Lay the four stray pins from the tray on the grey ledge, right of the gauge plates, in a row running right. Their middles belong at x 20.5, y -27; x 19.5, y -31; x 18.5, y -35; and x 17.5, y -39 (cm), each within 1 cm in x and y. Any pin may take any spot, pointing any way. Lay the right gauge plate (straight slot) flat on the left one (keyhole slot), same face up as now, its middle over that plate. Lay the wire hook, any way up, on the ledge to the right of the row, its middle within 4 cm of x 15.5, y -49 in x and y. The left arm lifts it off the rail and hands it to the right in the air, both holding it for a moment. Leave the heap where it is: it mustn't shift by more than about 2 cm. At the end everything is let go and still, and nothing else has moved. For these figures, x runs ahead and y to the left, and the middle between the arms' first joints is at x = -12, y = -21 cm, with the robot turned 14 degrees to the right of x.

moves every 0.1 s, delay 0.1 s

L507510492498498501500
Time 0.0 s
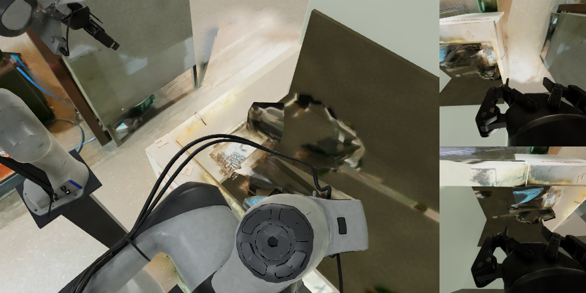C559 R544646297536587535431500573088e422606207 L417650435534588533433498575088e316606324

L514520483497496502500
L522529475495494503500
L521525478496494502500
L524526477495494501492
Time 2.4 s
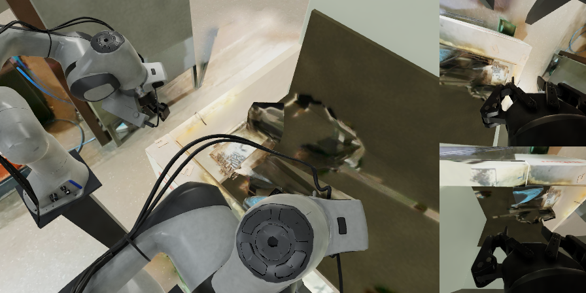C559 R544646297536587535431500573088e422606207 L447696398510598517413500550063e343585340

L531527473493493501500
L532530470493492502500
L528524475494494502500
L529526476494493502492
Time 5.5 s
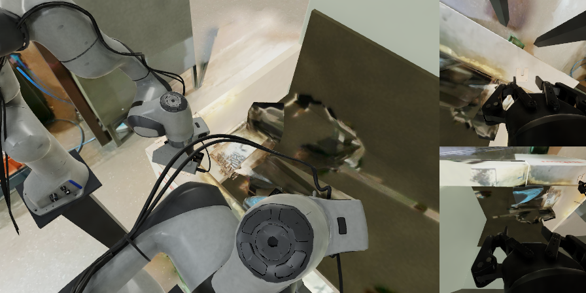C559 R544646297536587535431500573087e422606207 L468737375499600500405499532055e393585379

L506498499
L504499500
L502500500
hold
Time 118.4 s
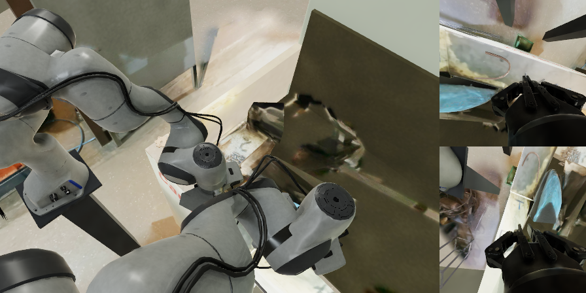C559 R547705294500600500546500589022e460579240 L494743343503600506412500547005e411596355

L497498504
L497498504
L497498503
L497498503
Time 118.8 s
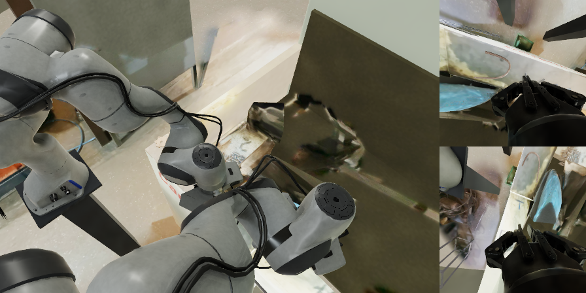C559 R547705294500600500546500589022e460579240 L494743343503600507411500546005e411596355

L497498501
L498498501
L498498500500500500518
L498498500500500500518
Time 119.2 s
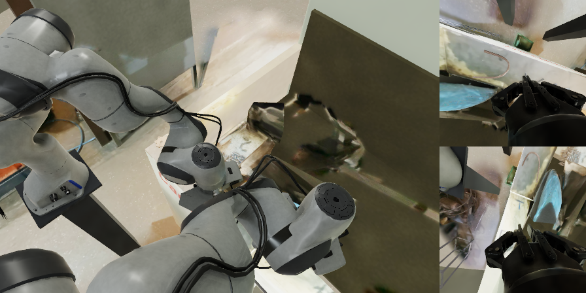C559 R547705294500600500546500589022e460579240 L493743344503600507411500546005e411595355

L498498500500500500516
L499498499500500500506
L500498499
L500498499
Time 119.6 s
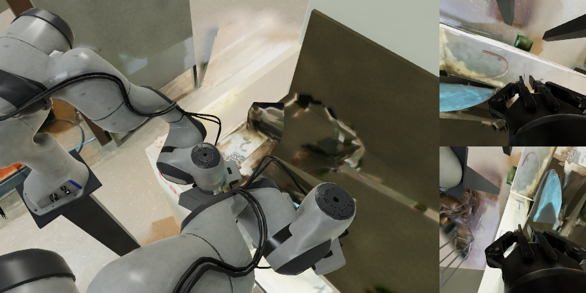C559 R547705294500600500546500589022e460579240 L493743344503600507411499546022e410595355

L500498499
L500498499
L500498499
L500498499
L500498499
L500478501
L499460503
L491449516498500501500
L483445529498500503500
L474449542496500504500
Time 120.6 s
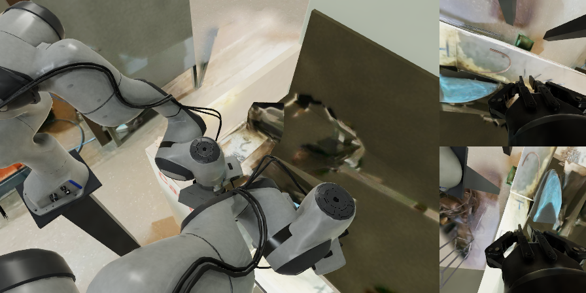C559 R547705294500600500546500589022e460579240 L494734345505600507411501545022e405592356

L469455549495501504500
L467461551494501504500
L467463550494501504500
L475474533495502504500
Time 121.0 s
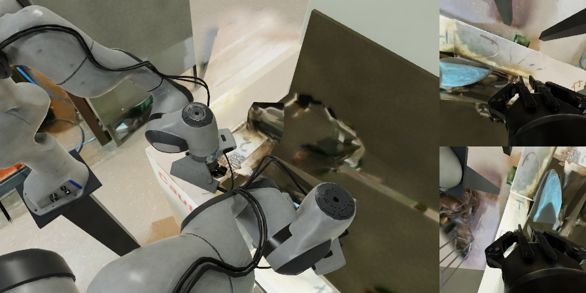C559 R547705294500600500546500589022e460579240 L486720361502600504410500544022e392584363

L483483517496502503500
L490492503497502502500
L494498496497502502500
L497500496497502502500
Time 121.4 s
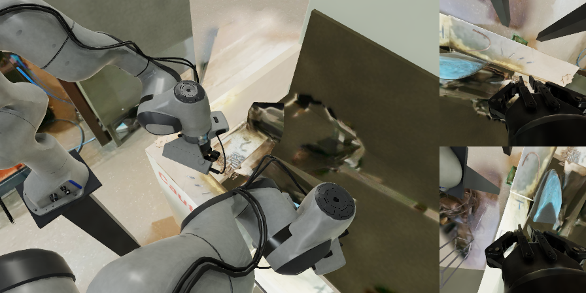C559 R547705294500600500546500589022e460579240 L483716367502600502410500544022e386582366

L498500496497502502500
L499499496497502502500
L500499497498502502500
L500499497498502502500
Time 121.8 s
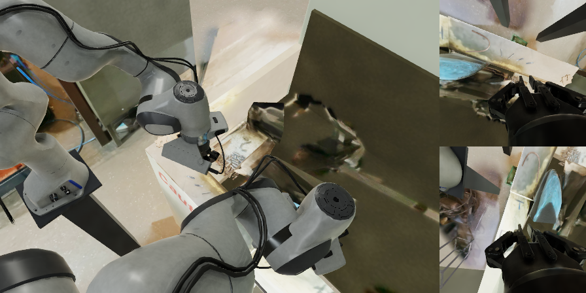C559 R547705294500600500546500589022e460579240 L482716367501600502410500545022e386582366

L500499497498502502500
L500499497498502502500
L500499497498502502500
L500499497498502502500
L500499497
L501499498
L502498500
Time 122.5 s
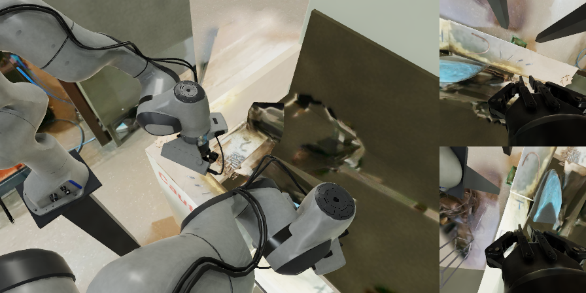C559 R547705294500600500546500589022e460579240 L482716366500600501411500546022e386582365

L503498501
L503498501
L503498502
L503498502
L503499502
L503499501
L503499501
L503499501
L503499501
L503499502
L503499502
L502500501
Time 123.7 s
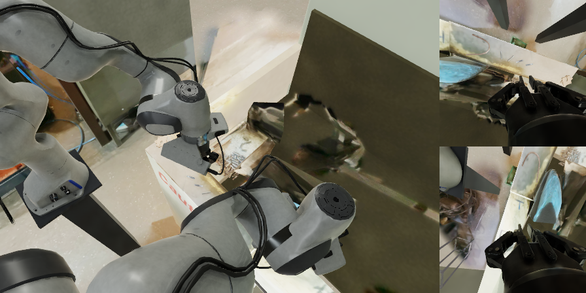C559 R547705294500600500546500589022e460579240 L482716366500600500411500546022e386582365

hold
hold
hold
hold
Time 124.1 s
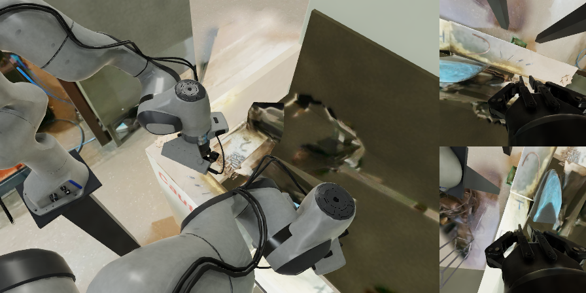C559 R547705294500600500546500589022e460579240 L482716366500600500411500546022e386582366

done
